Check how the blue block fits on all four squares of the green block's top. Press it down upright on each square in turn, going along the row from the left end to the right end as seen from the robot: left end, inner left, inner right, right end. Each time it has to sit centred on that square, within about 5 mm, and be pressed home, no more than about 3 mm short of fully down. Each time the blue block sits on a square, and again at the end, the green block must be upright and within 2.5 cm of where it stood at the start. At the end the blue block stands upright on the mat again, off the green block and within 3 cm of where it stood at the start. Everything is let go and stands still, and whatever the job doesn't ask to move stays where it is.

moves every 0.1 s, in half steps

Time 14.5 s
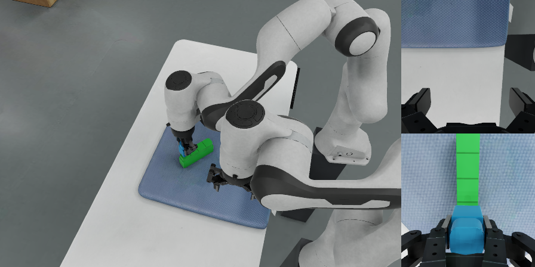C555 R488747405501600500556500417030e595641437 L524705344502600499596498472085e638638310

R503536499
R501542498
R498542499
R500538500
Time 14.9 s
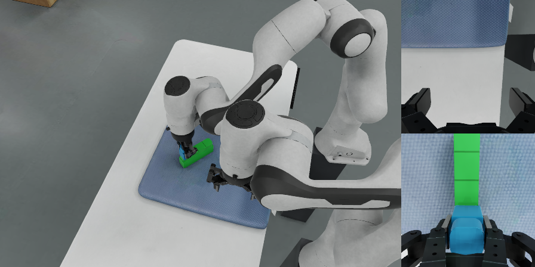C555 R488752405502600500556499417030e593642437 L524705344502600499596498472085e638638310

R502532501
R502522501
R504518502
R504518502
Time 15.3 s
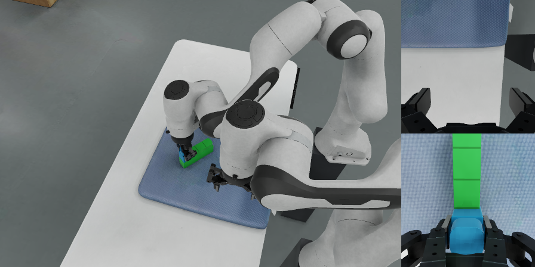C555 R488755405502600500556499417030e591643437 L524705344502600499596498472085e638638310

R505520503
R505524503
R505520503
R505516503
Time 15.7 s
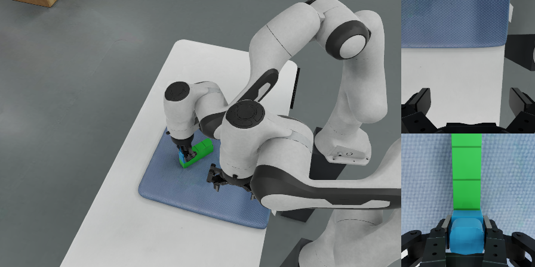C555 R488757405502600500556499417030e590644437 L524705344502600499596498472085e638638310

R505514503
R505514503
R505514503
R505514503
R505512503
R505512503
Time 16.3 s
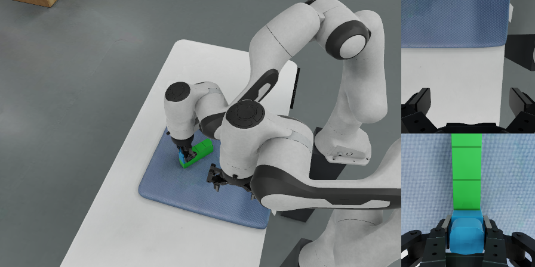C555 R488757404501600500556499417030e590644437 L524705344502600499596498472085e638638310

R505512503
R507510504
R507496504
R507480504
R509464505
R511448506
R512434507
R516424509
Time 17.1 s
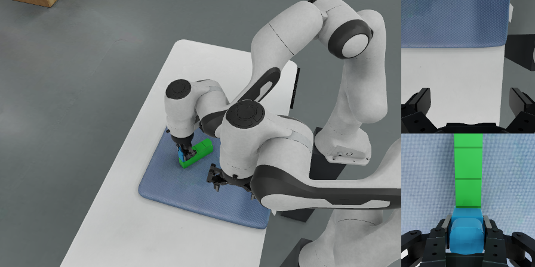C555 R488753405500600501556501417030e592642437 L524705344502600499596498472085e638638310

R528426515
R537434520
R547454523
R555474525
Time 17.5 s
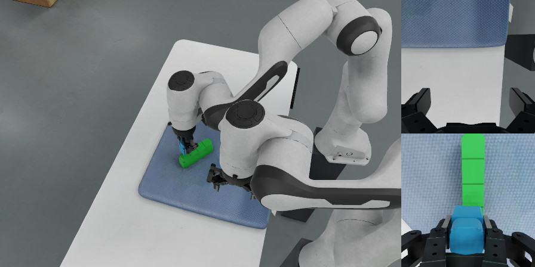C555 R489747408499600503556503417030e596640437 L524705344502600499596498472085e638638310

R551496518495498497490
R543512512493498496490
R532522504492496498490
R522528501491496500490
